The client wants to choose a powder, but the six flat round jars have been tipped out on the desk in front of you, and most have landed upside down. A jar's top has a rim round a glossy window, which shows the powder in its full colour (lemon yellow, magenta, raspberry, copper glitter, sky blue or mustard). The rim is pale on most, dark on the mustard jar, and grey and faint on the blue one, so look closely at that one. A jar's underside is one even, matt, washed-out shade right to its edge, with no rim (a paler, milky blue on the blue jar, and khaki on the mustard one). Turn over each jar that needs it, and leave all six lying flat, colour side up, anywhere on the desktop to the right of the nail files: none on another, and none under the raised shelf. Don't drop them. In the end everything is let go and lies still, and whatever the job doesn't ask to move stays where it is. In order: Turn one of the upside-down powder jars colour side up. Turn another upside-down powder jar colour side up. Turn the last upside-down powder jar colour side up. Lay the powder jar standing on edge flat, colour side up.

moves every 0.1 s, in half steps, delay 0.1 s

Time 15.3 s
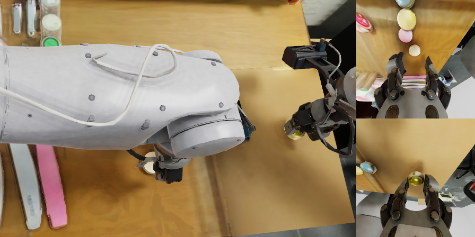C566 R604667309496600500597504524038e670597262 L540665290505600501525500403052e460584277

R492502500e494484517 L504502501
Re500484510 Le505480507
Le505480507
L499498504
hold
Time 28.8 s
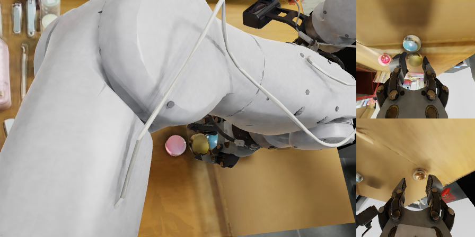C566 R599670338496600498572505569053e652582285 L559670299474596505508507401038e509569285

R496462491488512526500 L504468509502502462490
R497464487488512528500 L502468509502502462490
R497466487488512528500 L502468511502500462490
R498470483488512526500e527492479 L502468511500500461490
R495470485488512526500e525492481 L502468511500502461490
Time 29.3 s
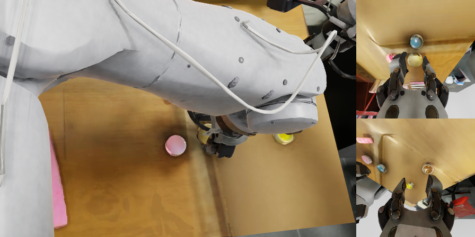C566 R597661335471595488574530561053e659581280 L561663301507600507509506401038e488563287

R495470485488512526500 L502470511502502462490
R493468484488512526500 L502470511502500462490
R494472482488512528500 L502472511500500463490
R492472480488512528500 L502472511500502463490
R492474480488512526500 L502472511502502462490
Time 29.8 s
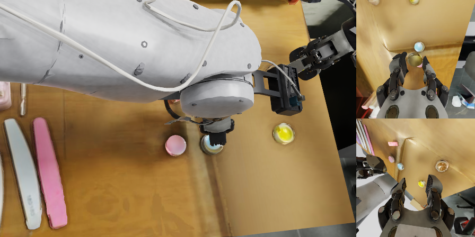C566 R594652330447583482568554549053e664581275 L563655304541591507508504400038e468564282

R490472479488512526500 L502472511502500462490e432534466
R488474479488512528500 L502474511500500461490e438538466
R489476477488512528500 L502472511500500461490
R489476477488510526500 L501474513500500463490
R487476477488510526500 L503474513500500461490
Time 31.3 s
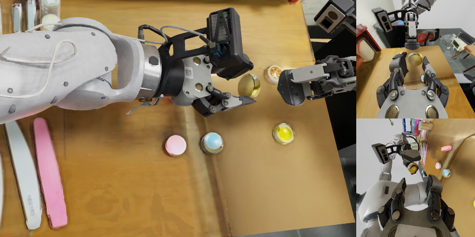C566 R580634316403520486519598510053e673588261 L569635313599513506506500400037e450589268

R493498496496504509500 L507498504501502486490
R492496498493506515500 L510494502500502480490
R491498496490506516500 L510496502501500478490
R493502496494504511500 L506498501501500486490
R493502496494504511500 L508500502500500484490
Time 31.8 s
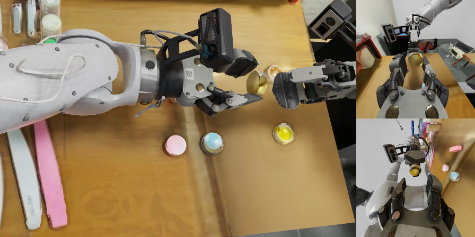C566 R578632315401509489508600504053e673591260 L571633313600497506506500400037e454595268

R490500500492508517500 L510496502501502478490e528542494
R492504498495506511500 L509502498499502485490e522534495
R497506497 L503502503499498494490
hold
hold
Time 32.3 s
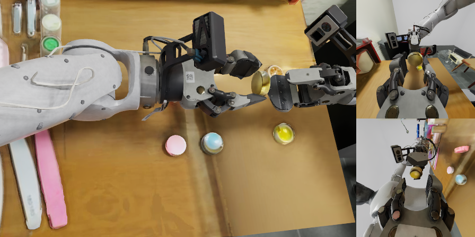C566 R577632315400500492500600501053e672593260 L572633313599486505505499400037e458601268

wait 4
R482498498
R464498496
R463496492
R475498494
R488500497498498500460
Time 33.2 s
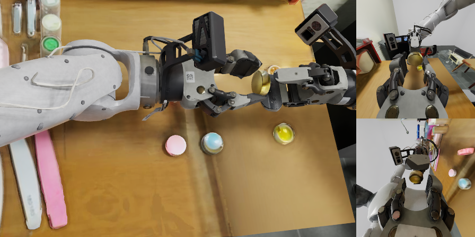C566 R572632314400500493500600501053e672594261 L572633313599486505505499400037e458601268

R495500497498498500460
R498500498500500500460
R500500498500500500465
R500500498500500500465
R500500498500500500465
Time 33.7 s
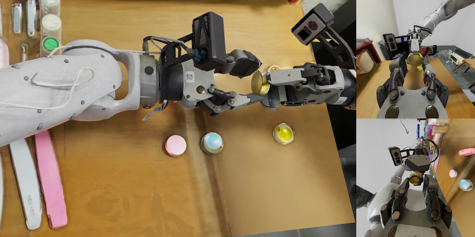C566 R570632314400500493500600501036e671594261 L572633314599486505505499400037e458601268

L500500500500500500515
L500500500500500500515
L500500500500500500513
hold
hold
hold
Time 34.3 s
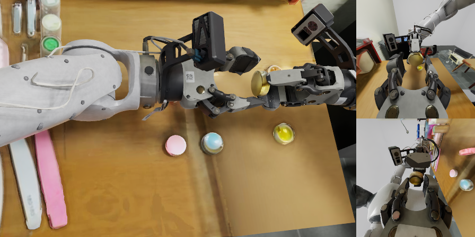C566 R570632314400500493500600501036e671594261 L572633314599486505505499400051e457601267

hold
R514502501 L488504497
R528502504 L477506495
R537510508501500488490 L469512493499500514500
R539514511501500476490 L471518492498500526500
R536514512503500470490 L471512492497500532500
R534514512503500468490 L474514490498500536500
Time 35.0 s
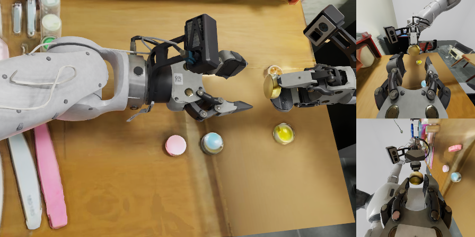C566 R577635315401511492511599501036e673591259 L567636312600498505505499400051e452597266

R534516512503500466490 L474514488498500536500
R532516513503502466490 L476514487498500536500
R530516513503502466490 L478516487498500536500
R530518511503500466490 L480516487498500536500e479474491
R528520512505500466490 L481516485498500536500e485478493
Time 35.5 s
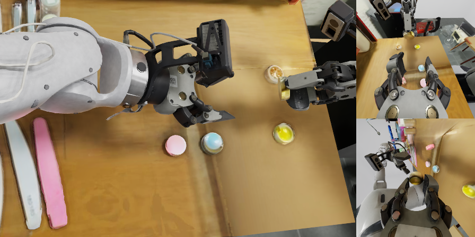C566 R585641317409542493542591503036e676585257 L562641309595532505506499400051e444586264

R526522514505500468490 L483514486499500534500
R524522513503500468490e499500504 L482516488500500535500
R524524513503500466490e497502505 L483518486498500536500
R518524510503498468490 L485520484498500536500
R517526508501498467490 L489520485498500536500
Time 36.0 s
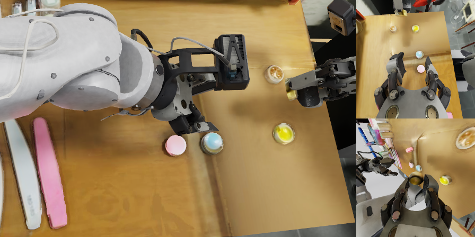C566 R593648320427568495568573505036e676583258 L557647306579561505507499400051e444580266

R516526510503500468490 L489522483498502536500
R515526507503498468490 L489522485498502536500
R515528507501498466490 L489522485498500536500e531492527
R512528509501498466490 L489522485498500536500e535496528
R508530508503498468490 L493522484498502536500
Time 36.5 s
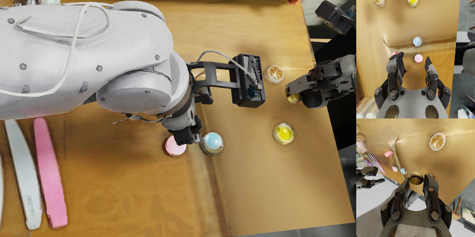C566 R599656323451587497587549506036e674582262 L553654302554584504508500400051e450576272

R507530506503498470490 L495522487499502534500
R502518502500498482490 L497514493499500522500
R500514502500498482490 L497514495498500520500
R505518505503500478490 L493518496499500524500
R500516502502498480490 L495518495499500522500
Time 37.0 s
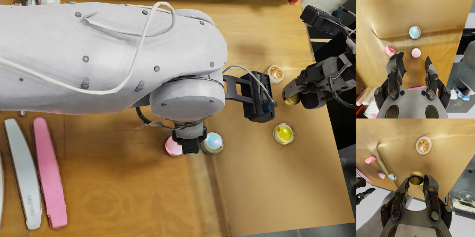C566 R601662324472596498596528507036e670582268 L551659300531595502508500400051e459574278

R496508499501498488490 L497510497499500512500
R496506499499500487490 L496508499499500514500
R500510500500500482490 L496510499498500520500
R500510502502498480490 L498512498499500522500e548506517
R498506502501498486490 L498508500500500516500e532506511
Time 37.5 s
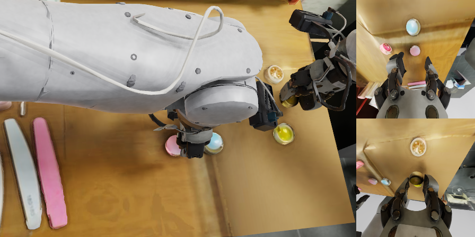C566 R602666324487599499599513508036e666581273 L550662299515599501508500400051e468573282

R496506499501500486490 L500508498498500516500
R498510500500500480490 L498510502497500522500
R496506499499500485490 L500508500498500516500
R495500503 L502504502501500506500
Le505486503
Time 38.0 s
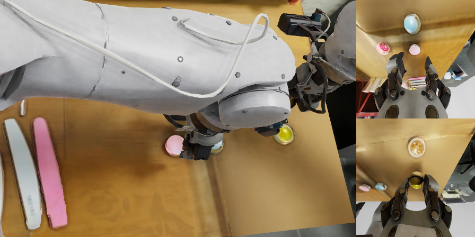C566 R602668324500600500600500508036e661581278 L551664298501600501508501400051e477574285

Le503486503
L495498503
L498500502
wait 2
R500516500 L498516500
R500530500 L498530500
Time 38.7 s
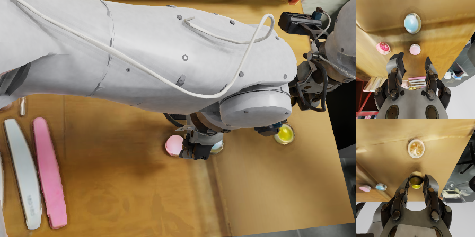C566 R602668325500600500600500507036e661581278 L551664299501600501508501400051e478573285

R499538496 L496542499
R499536496 L498544500
R499526496 L498540500
R498518498 L498536498
R498510498 L498526498
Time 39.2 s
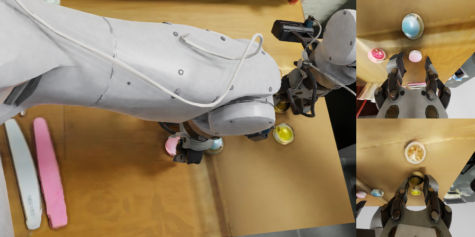C566 R602674325500600500600500507036e660584278 L550673299501600501508501400051e480577285

R498504498 L498518498
R498504498500498500517 L498508500500500500460
R498504498500498500517 L498504500500500500460
R498504498500498500514 L498502500500500500461
L498502500500500500466
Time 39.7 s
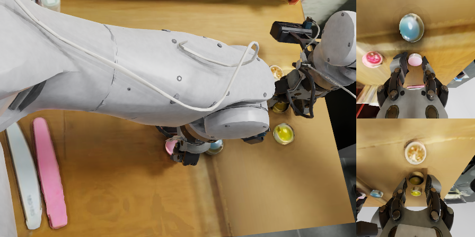C566 R602675325500600500600500508049e659584279 L550676299501600501508501400035e480579285

L498500500500500500466
L498500500500500500466
hold
R498486500 L500486502
R498472500 L500472502
R494458499501500513500 L505460507503502488490
R494454499503500525500 L508454510503502476490
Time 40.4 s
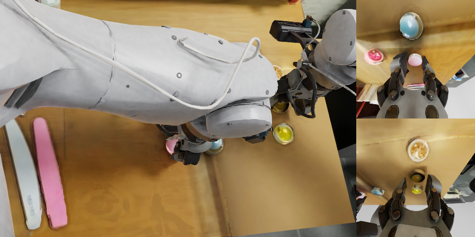C566 R601672324499600499600501509050e661583278 L551673299502600501508501400035e478577285

R496452499503500533500 L507454514505502466490
R497452497500500537500 L509452514506502462490
R495456495500500537500 L507454514506502464490
R493456494500500537500 L509454514506504464490
R490458492500500537500 L511456515506504462490
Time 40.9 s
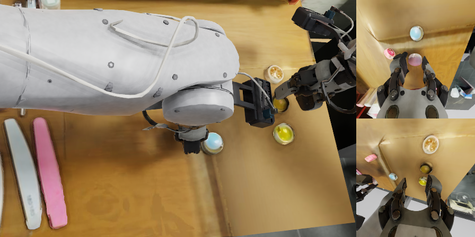C566 R597661322468595499594532512050e670582268 L553662302532595505506503400035e462575280

R491458494502500537500 L511458515506502462490
R490460492500500537500 L511458515506502464490
R490460492500500535500 L513458515506502464490
R487460493500500535500 L515460518506502462490e461526465
R487462493500500537500 L515462516506502462490e467530466
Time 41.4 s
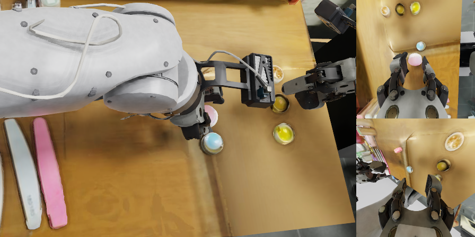C566 R592650320438579498578561514050e676582259 L557651305562578509504508400035e450576272

R485464493500500537500 L517464516504502464490
R485466493500500535500 L517464518506502464490
R481466492500498535500 L518464520506502464490
R479468491500498537500 L518466518506502464490
R477472491498498536500 L524470520506502464490
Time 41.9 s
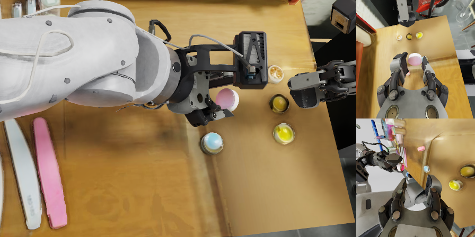C566 R587641317417556497555582517050e678583255 L562642309582556510504511401035e444582266

R475474492499500534500 L527472518504502464490
R475480494499498533500 L526480514503504466490e513544495
R479488495500498529500e491528504 L521488509504502472490e514542493
R484494497499498522500e491528502 L515492505503500478490
R491498496499500512500 L510494502501500488490
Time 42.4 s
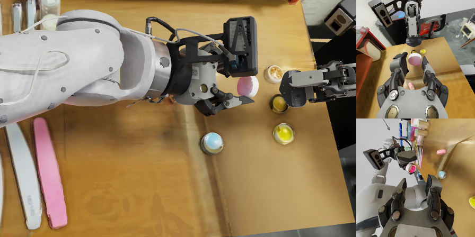C566 R581634315404527495525595518050e677587255 L568635313596526510506514401035e447591264

R492498498499500514500 L509496504501502486490
R492494500500498520500 L511494505504502480490
R490500500499498522500 L511500505503502478490
R492502500499498514500 L509500504502500484490
R492502498498498516500 L510500502502500484490
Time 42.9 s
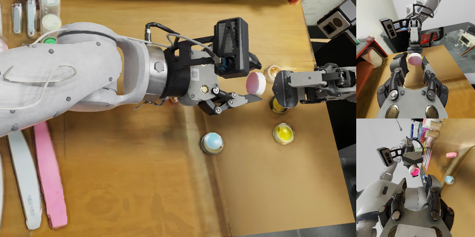C566 R578633315401511493510598518050e675592257 L571633313599510509507516401035e450596264

R492496500499498522500 L512496503505502479490
R494502501499500514500 L508502502503502486490
R496504501 L503504503
hold
hold
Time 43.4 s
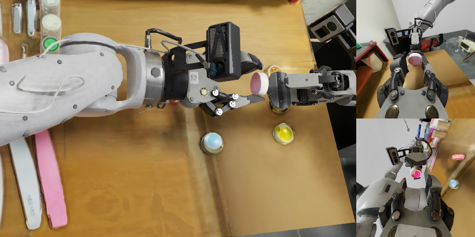C566 R577633314400500493499598517050e672596258 L572633313600500508508517402035e453600264

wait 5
R484498498
R464498498
R462496494
R473498494
R488500497500498500460
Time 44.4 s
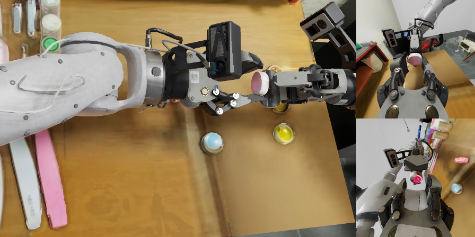C566 R571632314400500493499598518050e671597259 L572633314600500508508517402034e453600265

R495500497500498500460
R500498498500500500461
R500500498500500500468
R500500498500500500468
R500500500500500500468
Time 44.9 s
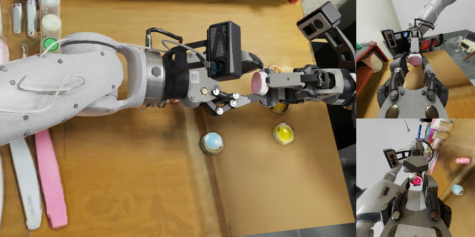C566 R570632314400500493499598518033e671597260 L572633314600500508508517402034e453600265

L500500500500500500521
L500500500500500500521
L500500500500500500518
L500500500500500500505
hold
hold
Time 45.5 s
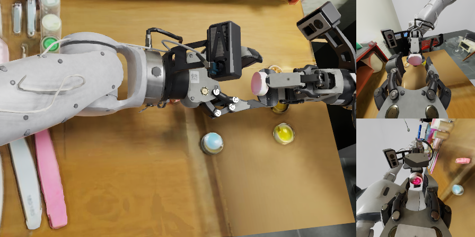C566 R570632314400500493499598518033e671597260 L572633314600500508508517402054e453600265

hold
R515500499 L492502500
R527502498 L482502498
R540510496500500490490 L475508501503502513500
R542514495500500480490 L476514499509506525500
R541512493502500472490 L479512502515508532500
